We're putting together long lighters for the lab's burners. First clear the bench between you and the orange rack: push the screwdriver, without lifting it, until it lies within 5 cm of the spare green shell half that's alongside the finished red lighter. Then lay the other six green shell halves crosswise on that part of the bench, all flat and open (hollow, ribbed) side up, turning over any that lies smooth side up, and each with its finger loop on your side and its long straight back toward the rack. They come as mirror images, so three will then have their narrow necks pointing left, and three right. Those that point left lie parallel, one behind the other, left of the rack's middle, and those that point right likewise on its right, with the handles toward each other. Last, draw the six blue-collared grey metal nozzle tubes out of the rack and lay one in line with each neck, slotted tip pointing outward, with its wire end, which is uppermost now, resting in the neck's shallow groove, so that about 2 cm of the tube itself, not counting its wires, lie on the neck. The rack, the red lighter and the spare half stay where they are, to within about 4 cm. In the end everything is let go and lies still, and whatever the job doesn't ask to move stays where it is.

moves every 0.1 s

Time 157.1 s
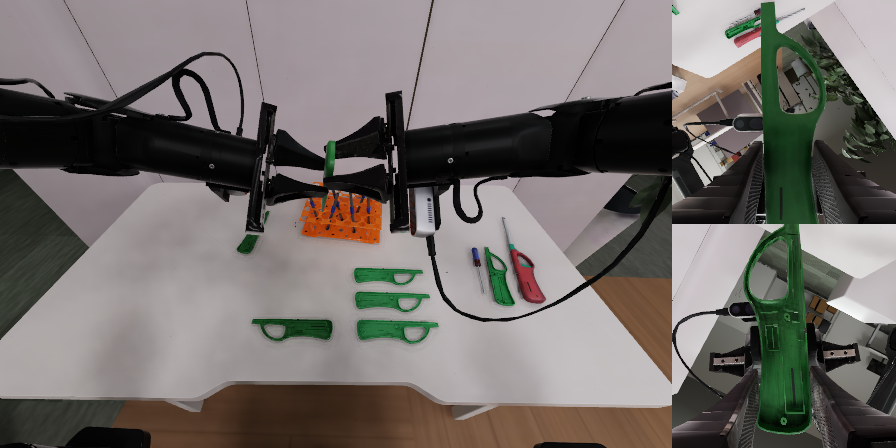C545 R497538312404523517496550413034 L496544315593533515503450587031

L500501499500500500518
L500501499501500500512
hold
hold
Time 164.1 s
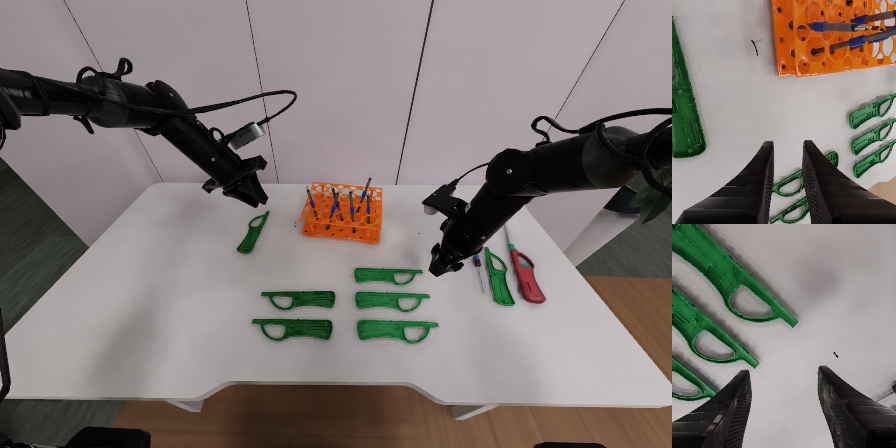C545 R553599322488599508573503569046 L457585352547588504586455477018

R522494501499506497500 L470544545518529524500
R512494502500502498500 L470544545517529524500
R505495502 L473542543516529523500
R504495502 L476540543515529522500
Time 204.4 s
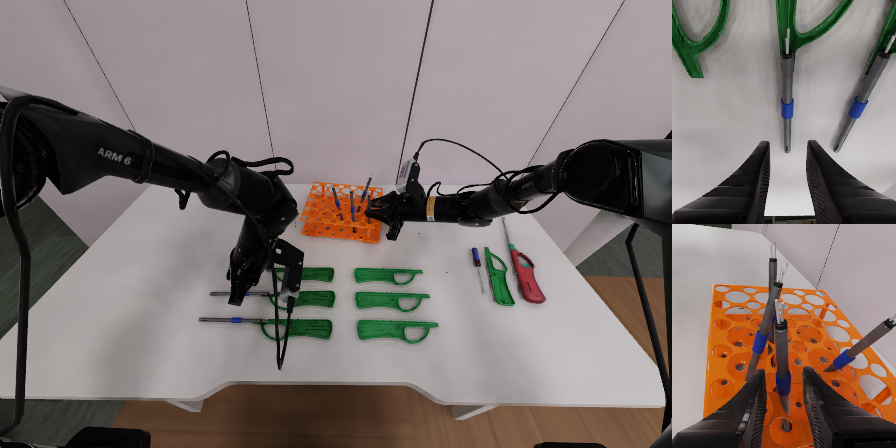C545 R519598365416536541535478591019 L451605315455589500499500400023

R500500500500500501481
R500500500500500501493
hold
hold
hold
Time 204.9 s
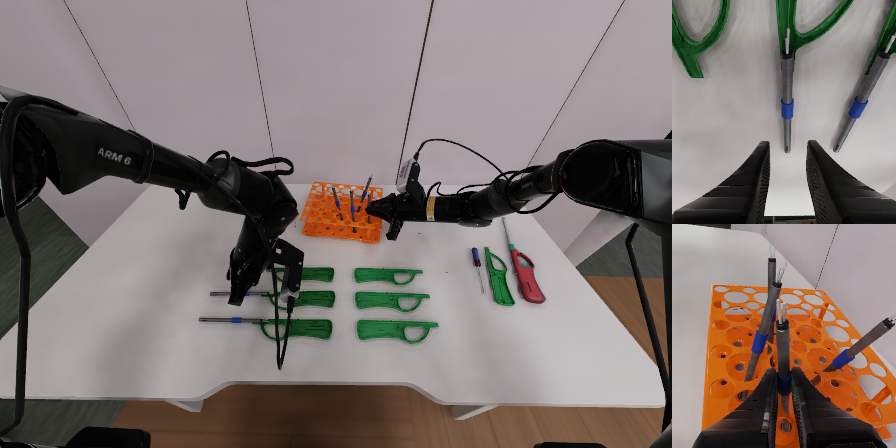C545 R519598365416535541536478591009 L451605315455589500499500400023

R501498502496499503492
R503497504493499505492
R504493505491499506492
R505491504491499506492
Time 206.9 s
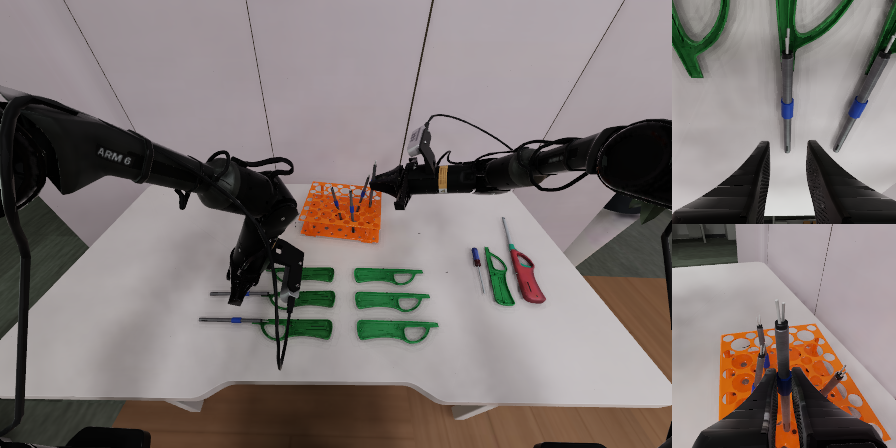C545 R520581367413533536536492593009 L451605315455589500499500400023

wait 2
R498499503505504494492
R496498505509507488492
R497498504515511479492
R496497501517513473492
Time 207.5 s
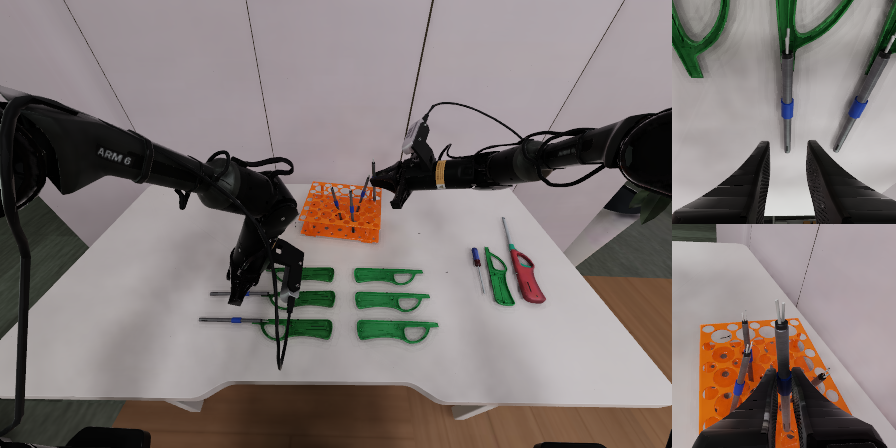C545 R521579368420539545540480589009 L451605315455589500499500400023

R504500495516514468492
R512503490514514465492
R523513482508514463492
R531522476503515463492
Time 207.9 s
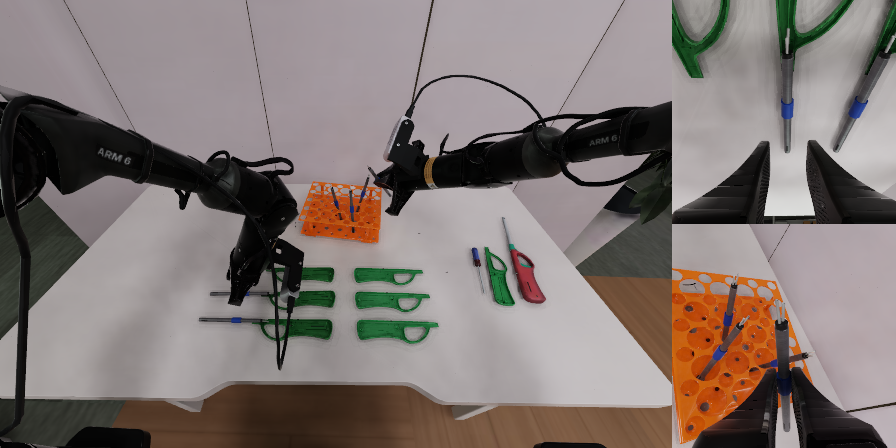C545 R523578366447556563538449577009 L451605315455589500499500400023

R537533467496514463492
R537535465494513466492
R528530470492508474492
R529532460486506474492
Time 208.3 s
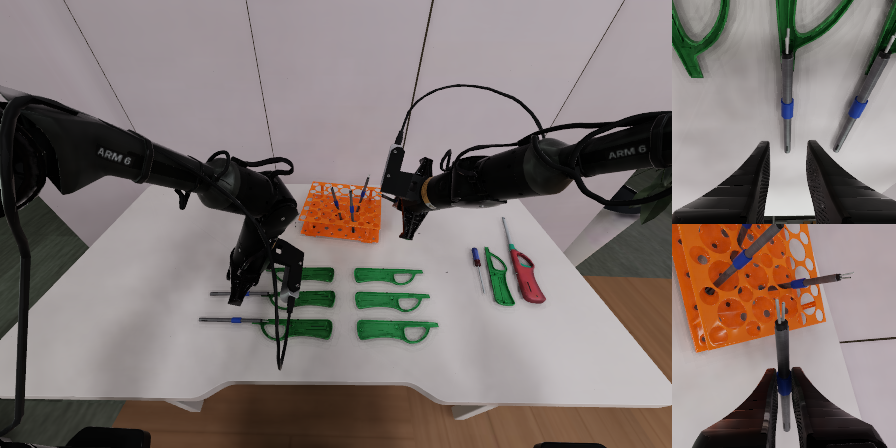C545 R535588355483573566527439575009 L451605315455589500499500400023

R532538447480506473492
R534542433474505472492
R534541426472503472492
R531534421470500475492
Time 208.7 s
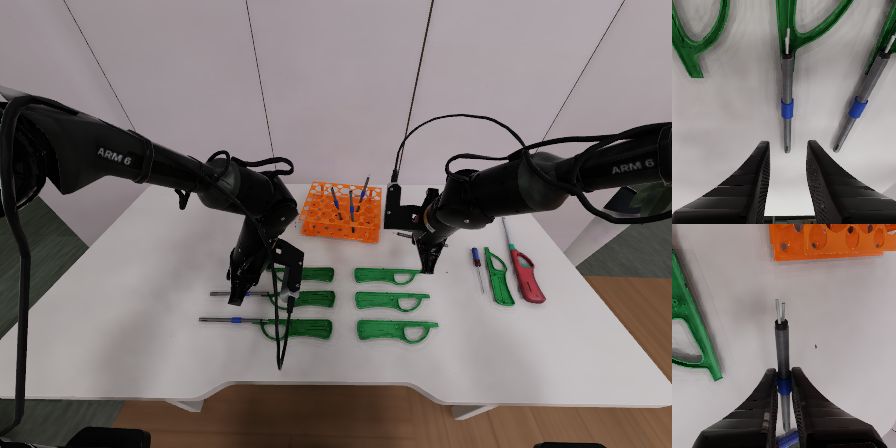C545 R544599338507588548517452586009 L451605315455589500499500400023

R529528418469499477492
R527521417467497479492
R525516415466496481492
R521515426470496485492
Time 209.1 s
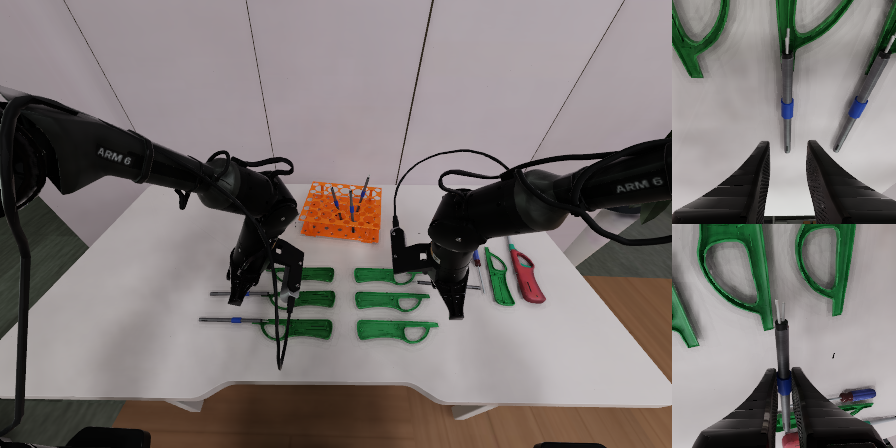C545 R553606310529595513506484599009 L451605315455589500499500400023

R516515437475496488492
R510520460484497492492
R506526476490498495492
R505521486494499497492
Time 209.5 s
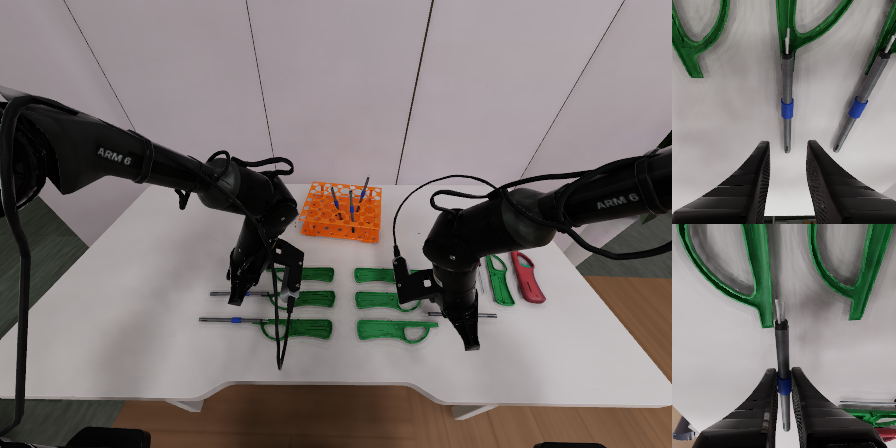C545 R555611299535594500504499600009 L451605315455589500499500400023

R503514490496499498492
R503508493497499498492
R504506493497499498492
R504506493497499498492
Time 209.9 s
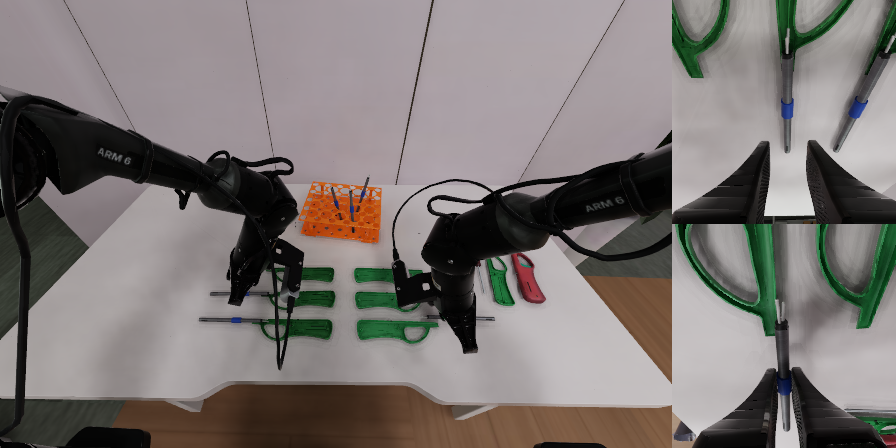C545 R555612299535594499504500600009 L451605315455589500499500400023

R504506493497499497492
R503505494497499498492
R502503495
R501501497
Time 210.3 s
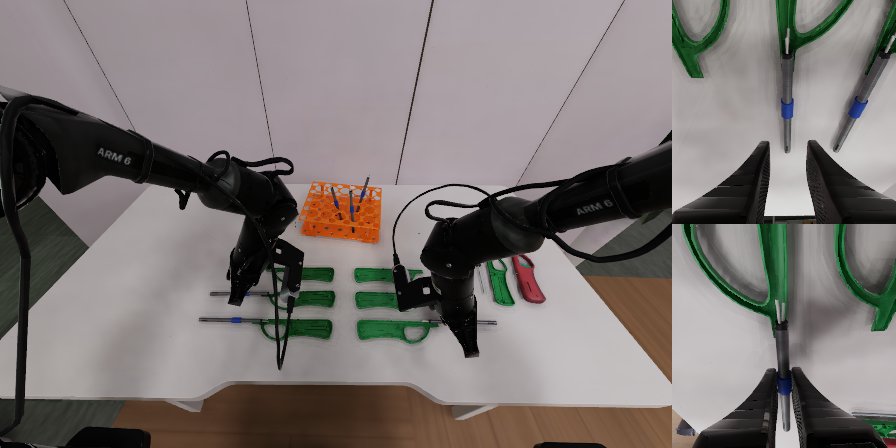C545 R556613298536593497504502600009 L451605315455589500499500400023

hold
hold
hold
R501502500500500504492
R501505500500499508492
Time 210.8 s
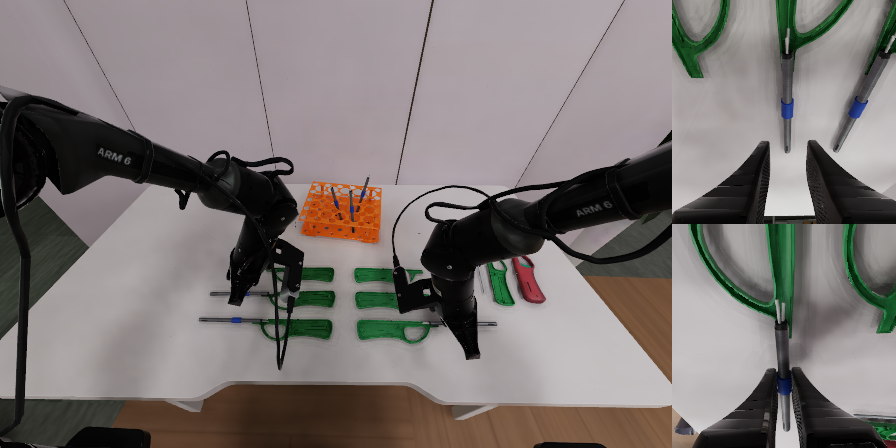C545 R556614297536593497503502600009 L451605315455589500499500400023

R500506501500500507492
R499504502501501505492
R497502503502501503492
R498502502
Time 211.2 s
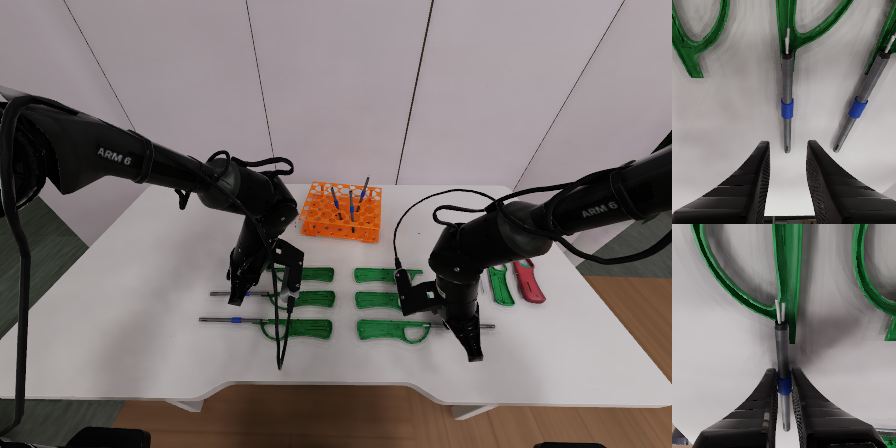C545 R556616297531595497501503600009 L451605315455589500499500400023

R499501502
R499501502
hold
hold
hold
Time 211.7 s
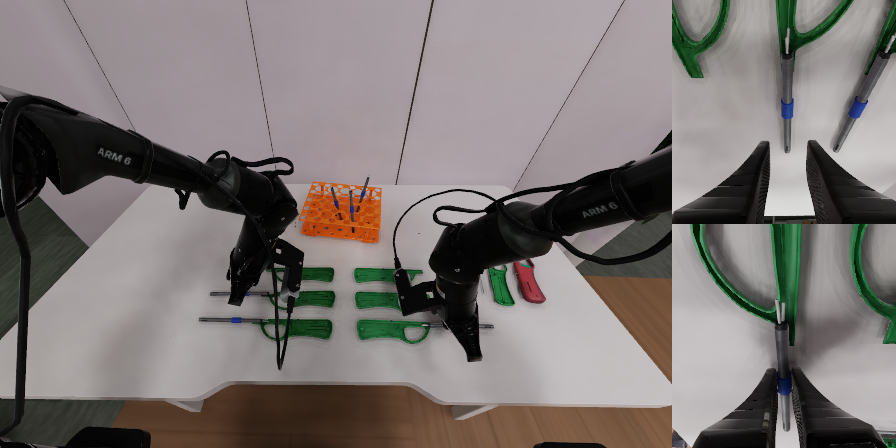C545 R556616297531595498501502600009 L451605315455589500499500400023

hold
hold
hold
R501500500500501500516
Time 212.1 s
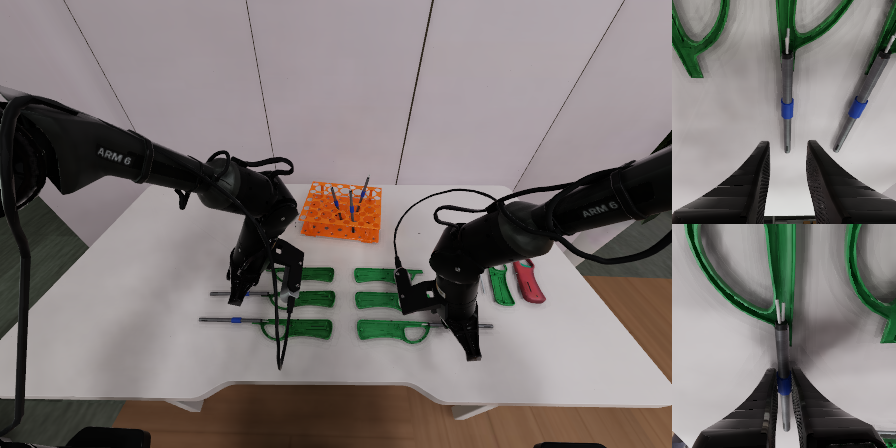C545 R556616297530595498502502600011 L451605315455589500499500400023

R501500500500500500516
R500500500500500500511
hold
hold
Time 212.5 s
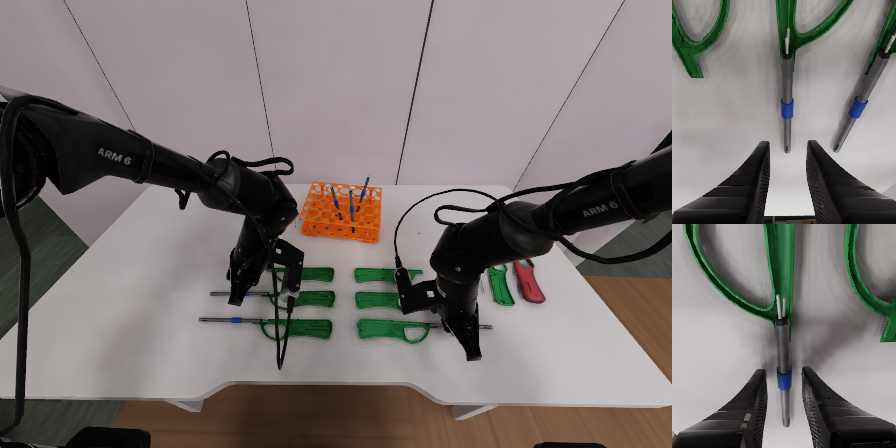C545 R556616297530595498502502600024 L451605315455589500499500400023

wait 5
R500487500
R500475500
R489469507503503506500
R477469515507507511500
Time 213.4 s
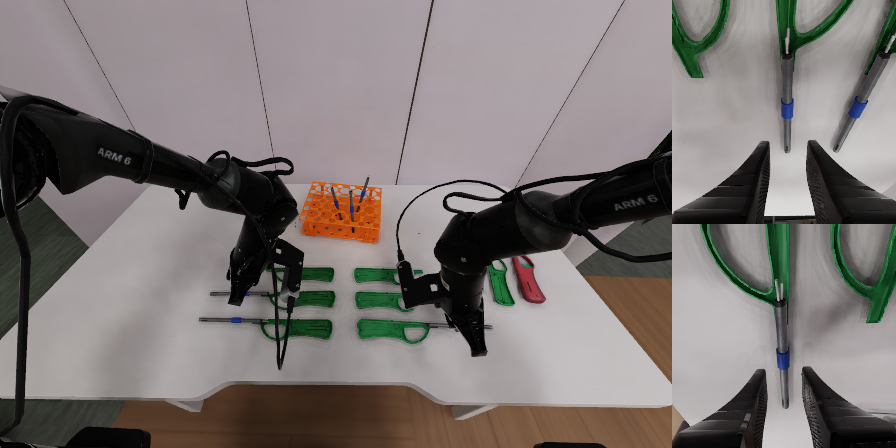C545 R556611297530595498503501600024 L451605315455589500499500400023

R459474528513511520500
R449477537516515526500
R443475545519517530500
R441470551521519532500
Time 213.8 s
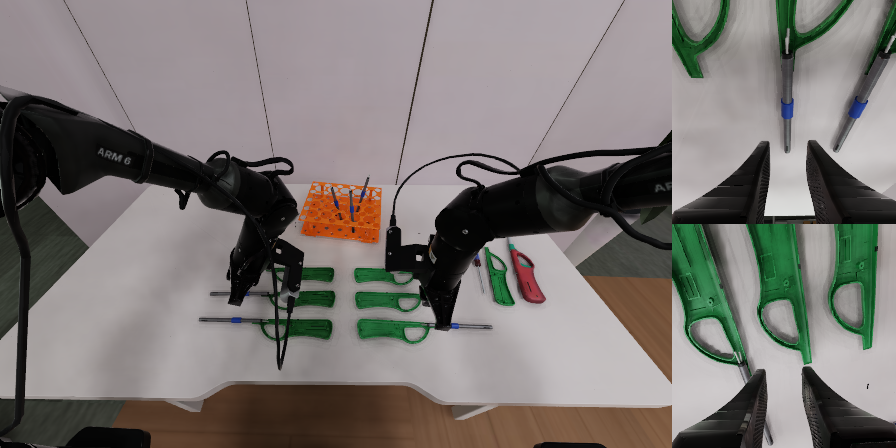C545 R542605307508599509517490598024 L451605315455589500499500400023

R445468555521520532500
R449468558521521532500
R455472560522521531500
R459477561522521531500
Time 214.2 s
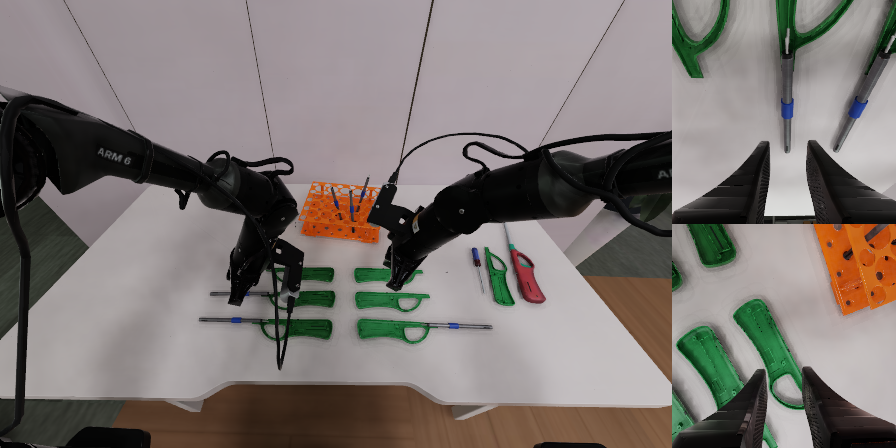C545 R525597326477590536547478585024 L451605315455589500499500400023

R464485559521521531500
R468489559520521531500
R475493555520520532500
R481495552521519533500
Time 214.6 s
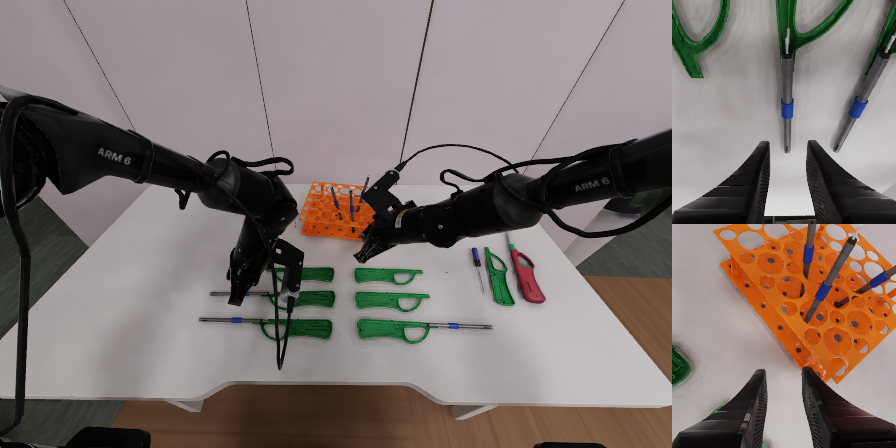C545 R516596342464573557569480569024 L451605315455589500499500400023

R488493544521517533500
R492493536520515532500
R496491525516511526500
R499489518513508520500
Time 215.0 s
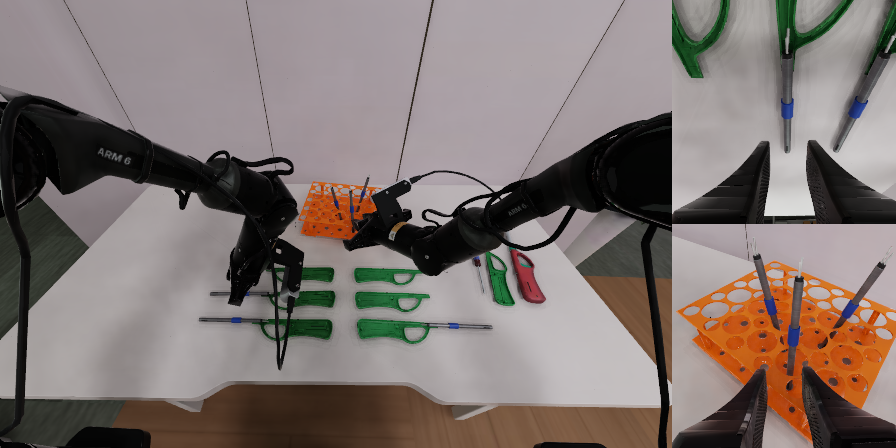C545 R513597354455544578585495552024 L451605315455589500499500400023

R501489511508505512500
R501490507505503507500
R502492505503502503500
R502494504502502502500
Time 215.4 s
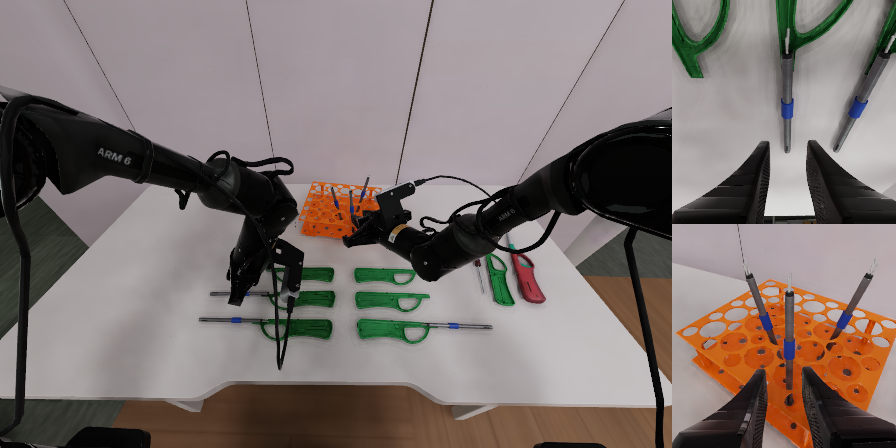C545 R513596355455538581587499550024 L451605315455589500499500400023

R502495503
R502495503
R501495503
R501497502
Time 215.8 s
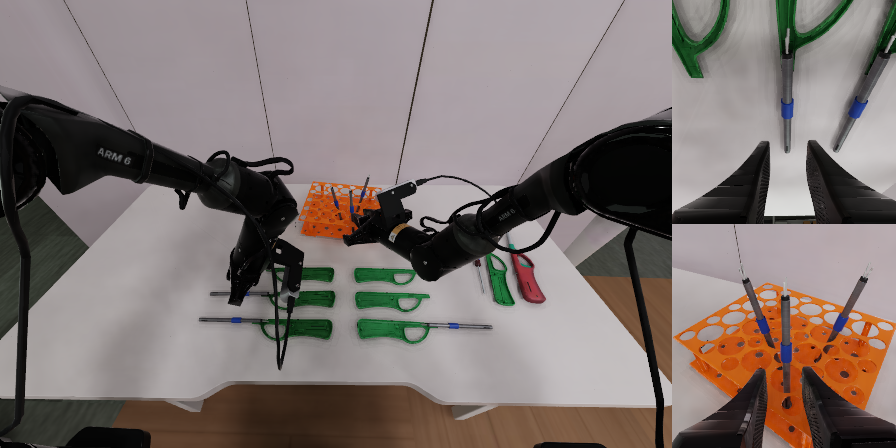C545 R513596356455536582587499549024 L451605315455589500499500400023

R501497501
R500497501
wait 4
R494501510501500501500
R489503520501500502500
R487506523
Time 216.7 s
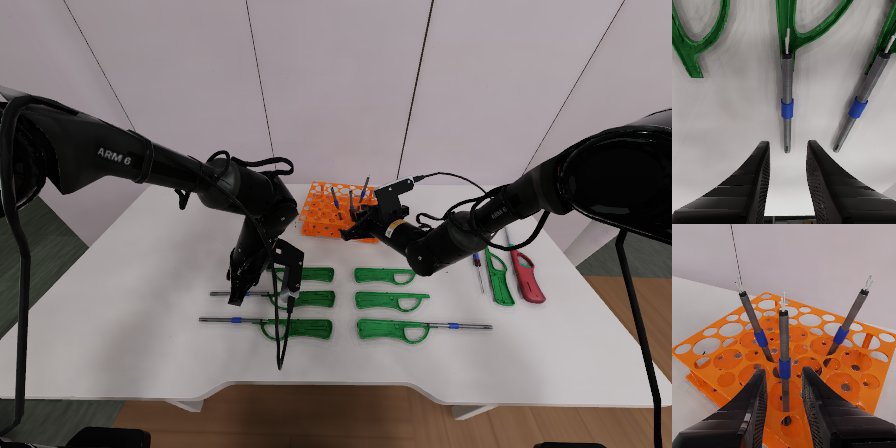C545 R511594360455533583588499548024 L451605315455589500499500400023

R489511520
R493512514
R495511509
R497508504
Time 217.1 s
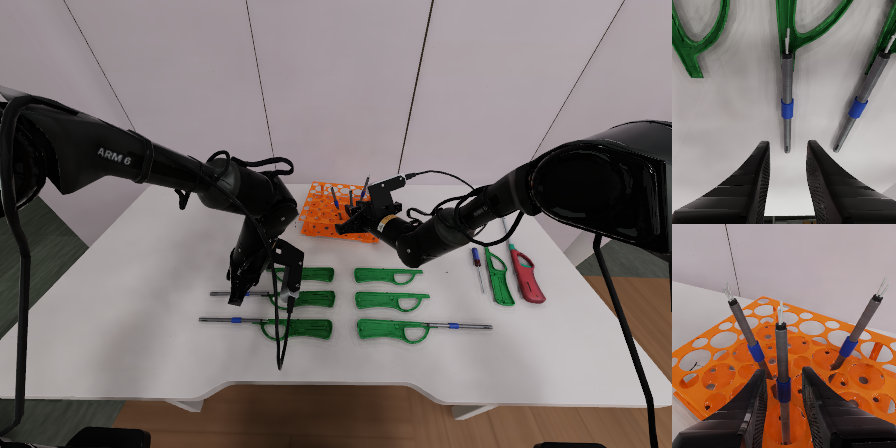C545 R509596365455533583588500547024 L451605315455589500499500400023

R498506502
R499505501
R499506500
R499506500
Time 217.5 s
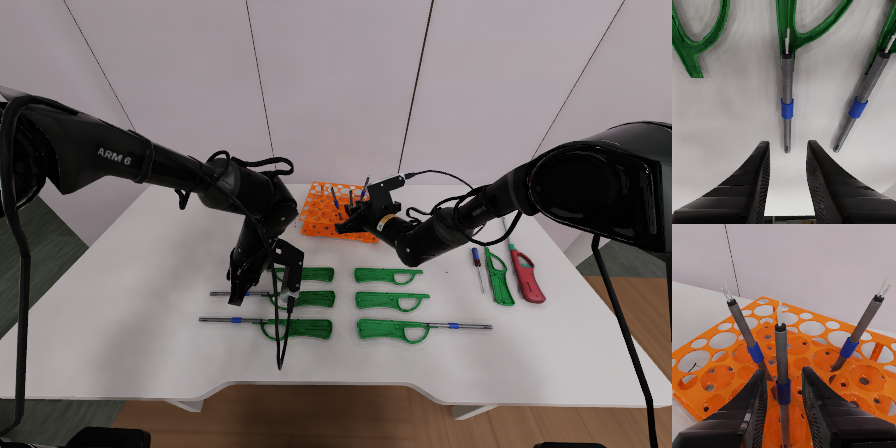C545 R509597365455533583588500547024 L451605315455589500499500400023

R499506500
R499504500
R499502500
R499501500500500500482
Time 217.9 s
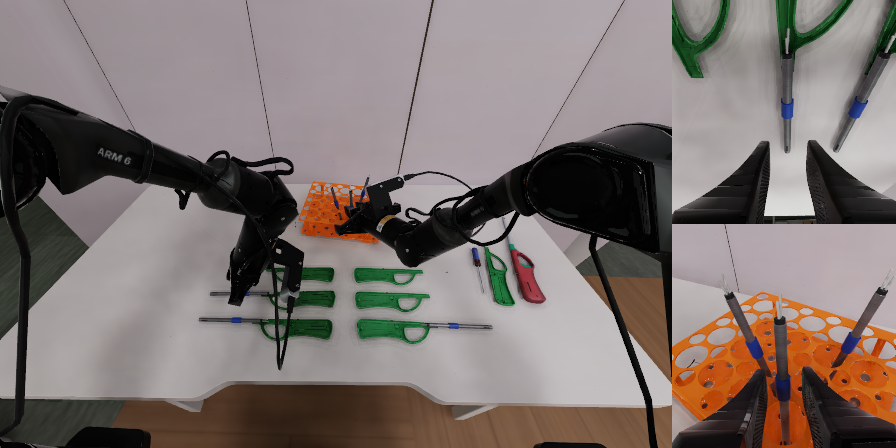C545 R509598365455535583588500547018 L451605315455589500499500400023

R499500500500500500482
R499500499500500500493
hold
hold
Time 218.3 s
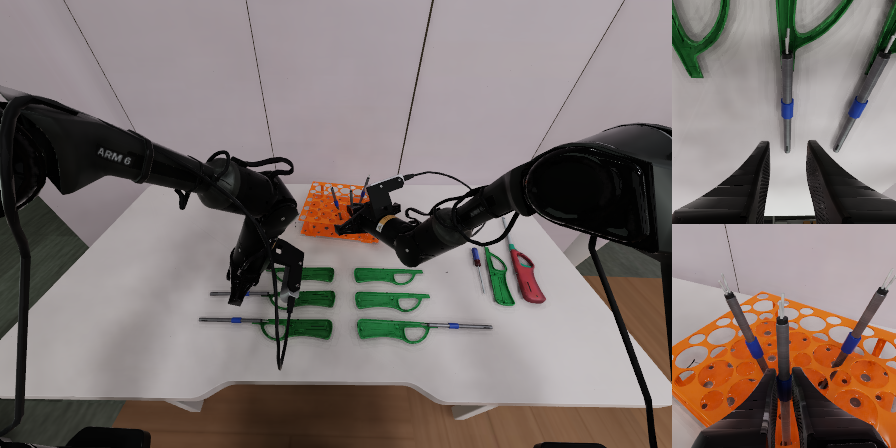C545 R509598365455535583588500547010 L451605315455589500499500400023

hold
R502499497504500502491
R503498495508500504491
R504494493510500505491
R504490492510500506491
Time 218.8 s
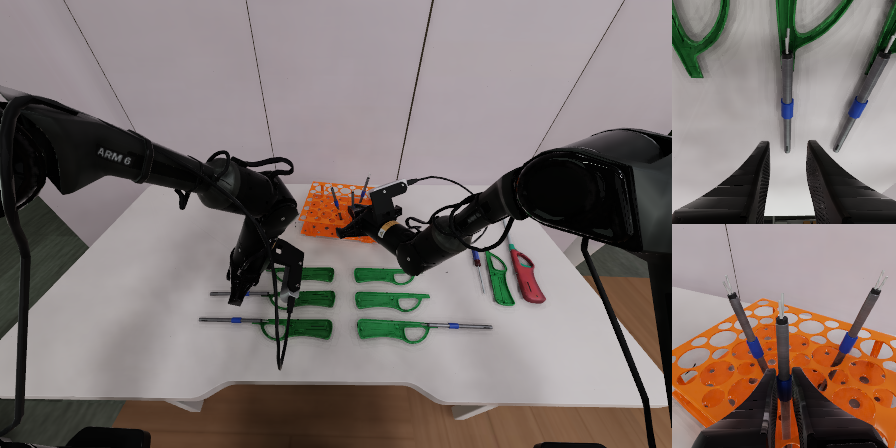C545 R510597364455527585588500547010 L451605315455589500499500400023

R502480494507500504491
R501472496504500502491
R500464498
R501457499
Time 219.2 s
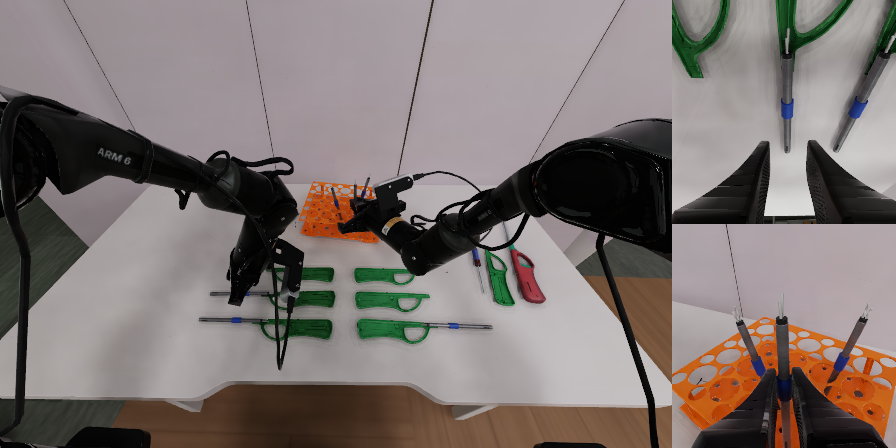C545 R510590363454523586588500547010 L451605315455589500499500400023

R501462499
R501470498
R500483498
R500491497
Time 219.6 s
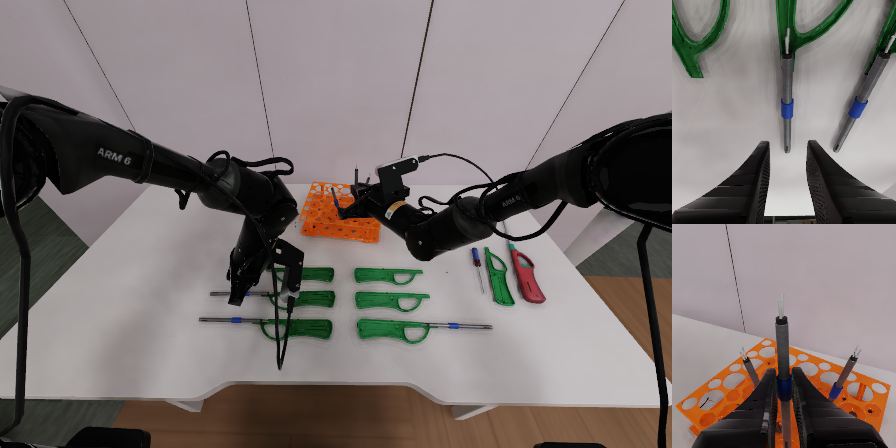C545 R511581364454522586588500547010 L451605315455589500499500400023

R500495497
R500495497
R500495498
R499495498
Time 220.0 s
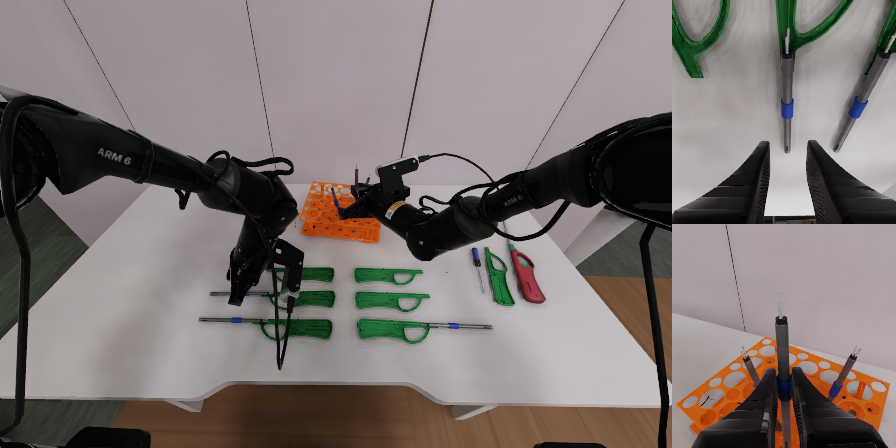C545 R511581363454522586588500547010 L451605315455589500499500400023

R499495498
R499497499
hold
hold
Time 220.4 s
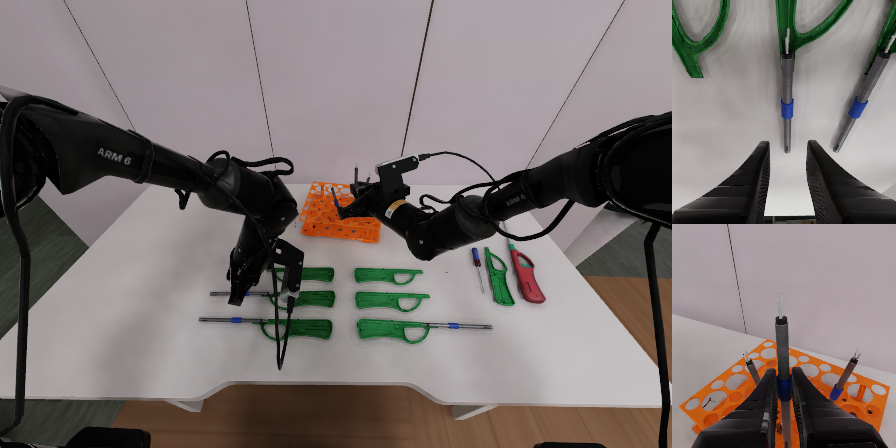C545 R510580363454522586588500547010 L451605315455589500499500400023

hold
R499500495497497494491
R498499490493495488491
R500499479489491479491
R502500470486488472491
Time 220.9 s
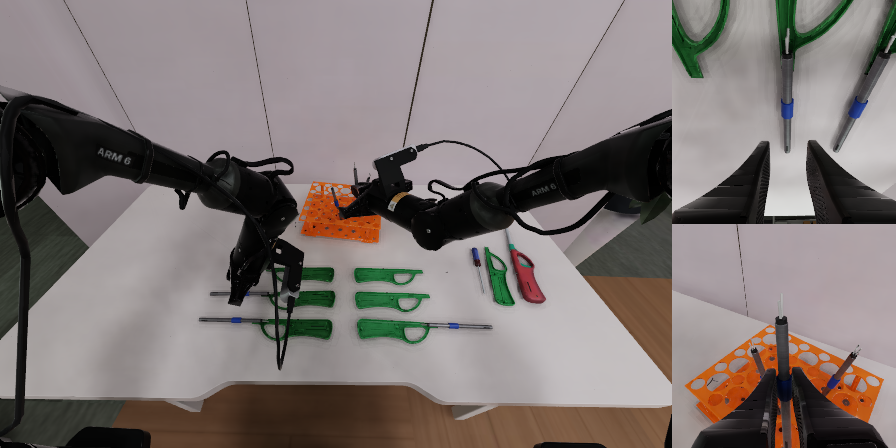C545 R511579359454536581585492552010 L451605315455589500499500400023

R509501462485486468491
R516502457484485466491
R526506456484485466491
R533510456484486465491
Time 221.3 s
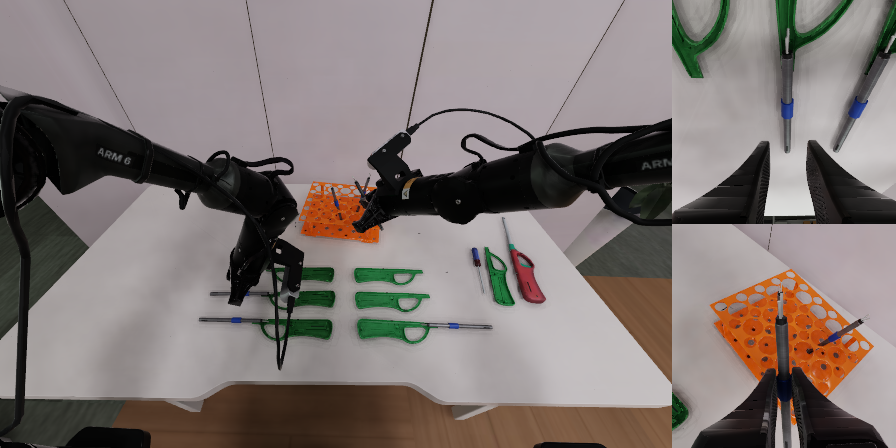C545 R514578347459562567572477566010 L451605315455589500499500400023

R540517459484486466491
R543522461483485466491
R546528464482485467491
R549533467482485468491
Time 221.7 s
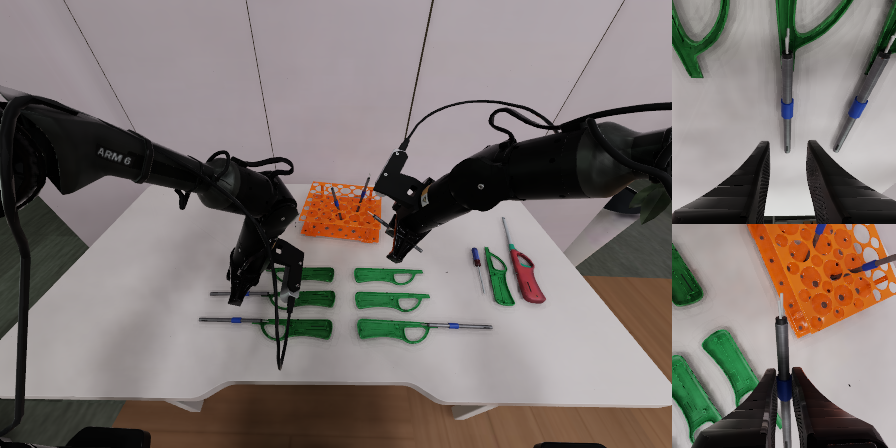C545 R528586331479588543545470584010 L451605315455589500499500400023

R551537471481484470491
R551541473479483472491
R552545470476482474491
R552545467474482475491
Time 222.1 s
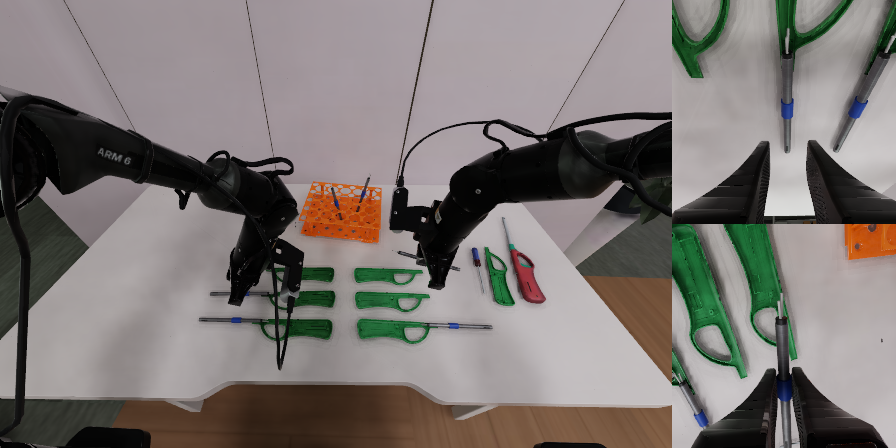C545 R543598321500598519520481596010 L451605315455589500499500400023

R546542469476483479491
R541541471477485483491
R527537480485491489491
R517533489491496494491
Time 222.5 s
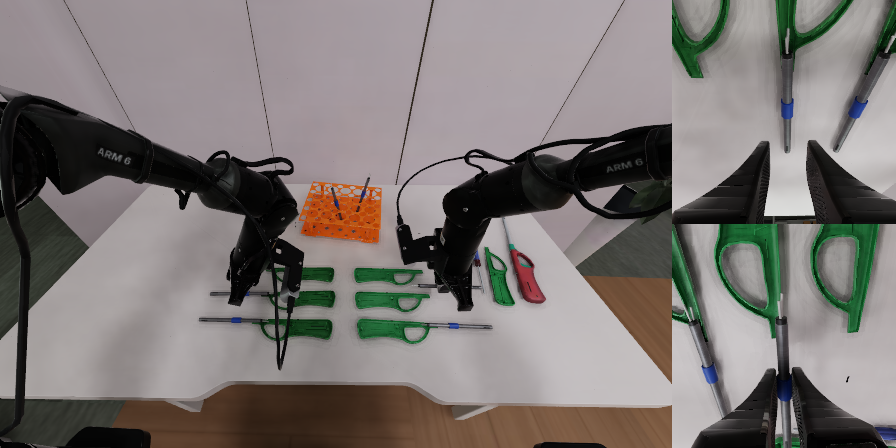C545 R553610313514599500503500600010 L451605315455589500499500400023

R510521495496499496491
R507512499
R505507500
R505506499
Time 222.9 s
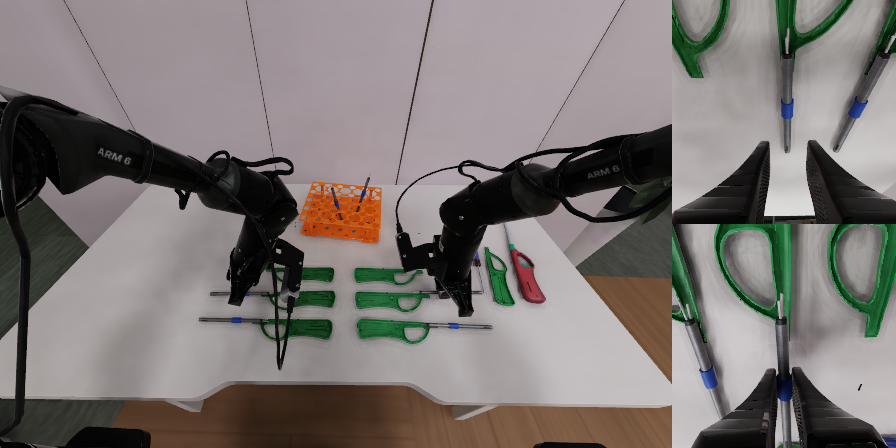C545 R554612313515599498502501600010 L451605315455589500499500400023

R505506498
R504505499
R503503499
R502501499
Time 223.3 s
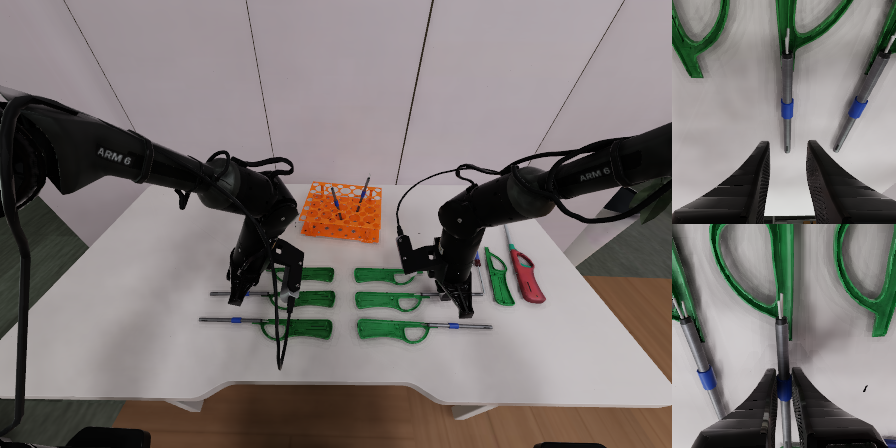C545 R555614312516599497503502600010 L451605315455589500499500400023

hold
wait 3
R500502501500499504491
R499504502500499509491
R499505502500498508491
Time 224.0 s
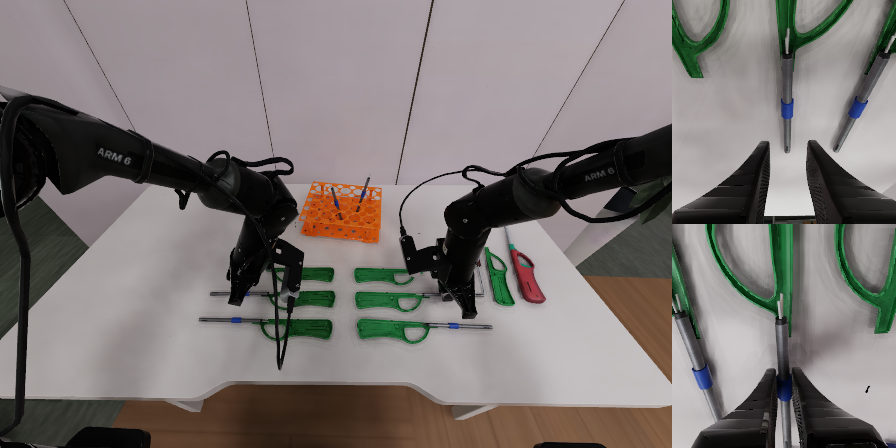C545 R556615312514599497502502600010 L451605315455589500499500400023

R497505501500499505491
R496503500
R497503500
R498503499
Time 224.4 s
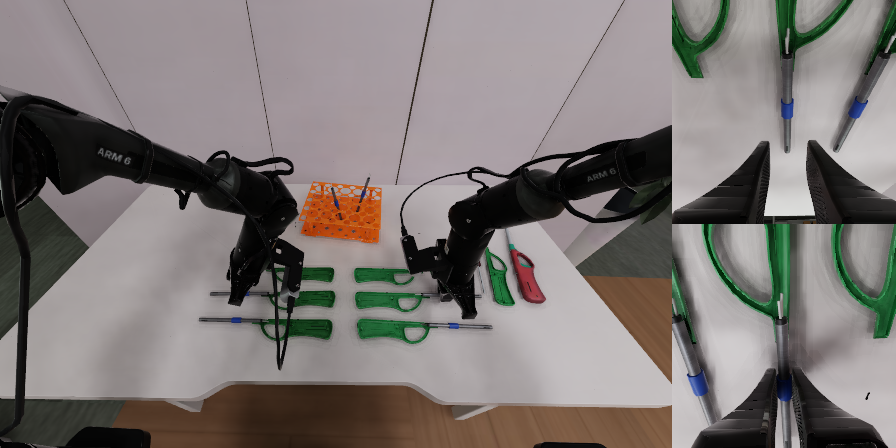C545 R555616313510599498502502600010 L451605315455589500499500400023

R498502499
R498501499
R498501499
R498501499
R498501499
hold
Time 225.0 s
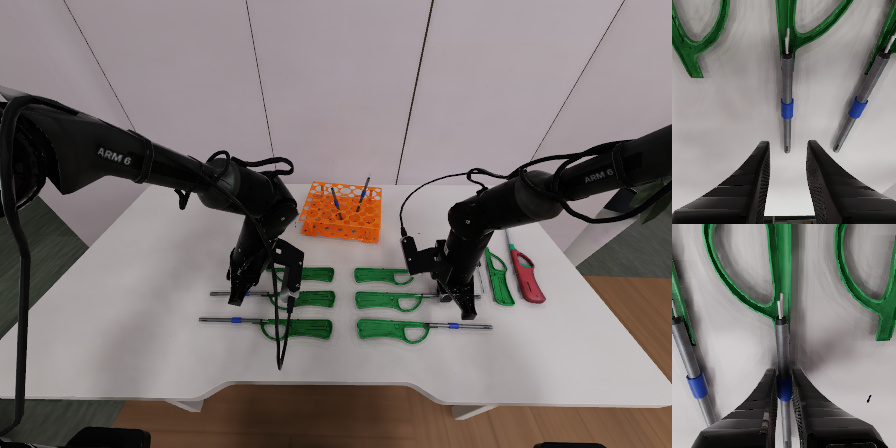C545 R555616313510599498501502600010 L451605315455589500499500400023

hold
R499500500500500500515
R499500500500500500515
R500500500500500500511
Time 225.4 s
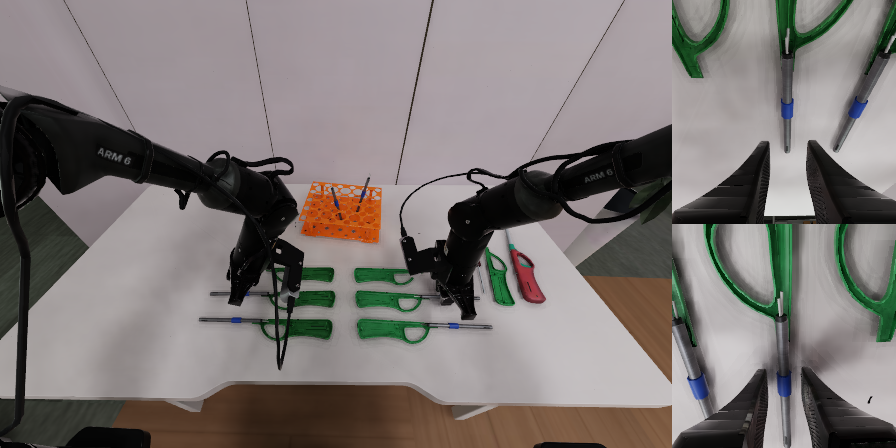C545 R555616313510600497502502600023 L451605315455589500499500400023

hold
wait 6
R500487500
R500475500
R497468512509504501500
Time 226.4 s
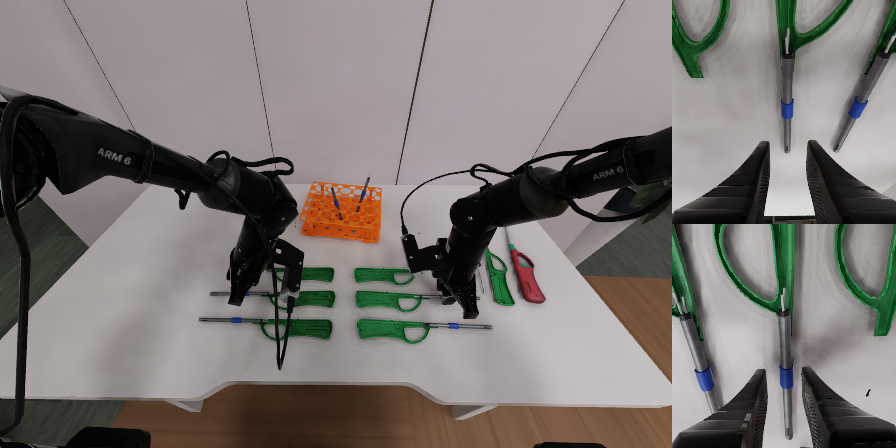C545 R555613312509600498502502600024 L451605315455589500499500400023

R495466525517508501500
R487469537526513505500
R481473544532514509500
R469472545533514516500
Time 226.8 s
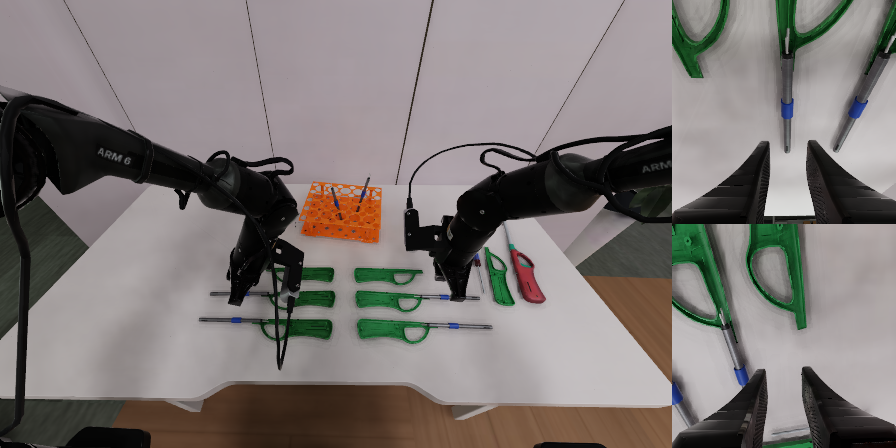C545 R551605323505597522516477596024 L451605315455589500499500400023

R460471543531512522500
R448471542526509529500
R440472541523506533500
R435476543519503536500
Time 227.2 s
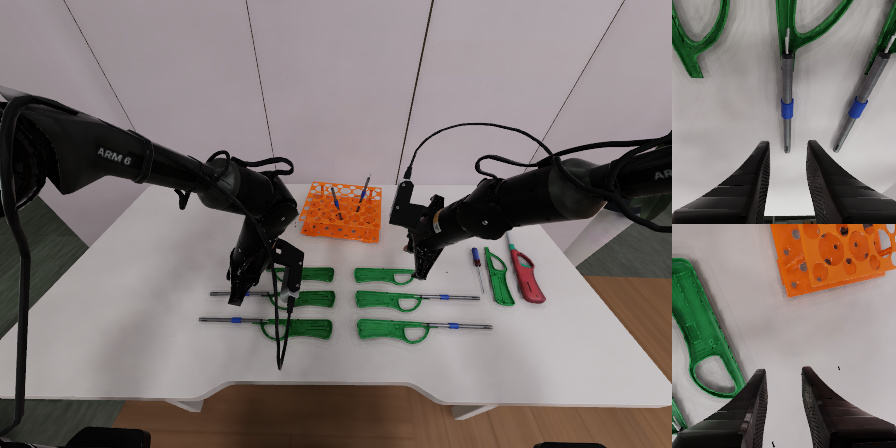C545 R538598335486587547533459585024 L451605315455589500499500400023

R433482545515502539500
R435487549512500540500
R437489551511497541500
R447490549510497539500
